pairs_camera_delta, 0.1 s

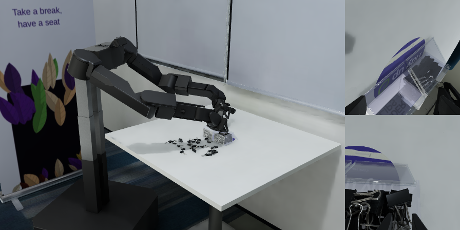R 275 80 1899, 61 48 62, 65 15 -75, 16. L 293 30 2087, 13 81 -57, 50 -56 -67, 60. Camera 802, 0 -94 -34

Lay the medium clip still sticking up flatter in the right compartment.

R: position x=-2 y=+4 z=-2 rotation rx=+0.2 ry=+0.1 rz=+0.2 grip=+1 | L: position x=+0 y=+0 z=+0 rotation rx=+0.0 ry=+0.0 rz=+0.0 grip=+1
